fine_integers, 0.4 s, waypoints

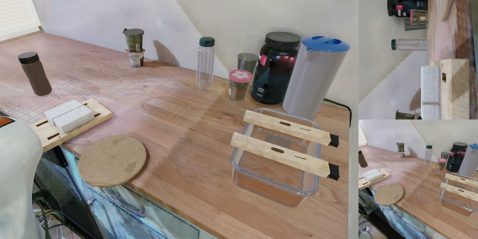R 171 293 23, 97 -24 0, 0 0 -100, 51. Camera 1 -349 468, 68 40 -62, 49 -87 -1
17147,29269,2263,-10930,13826,-13834,5078

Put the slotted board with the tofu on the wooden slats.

21620,28249,1218,-10928,13876,-13864,5018
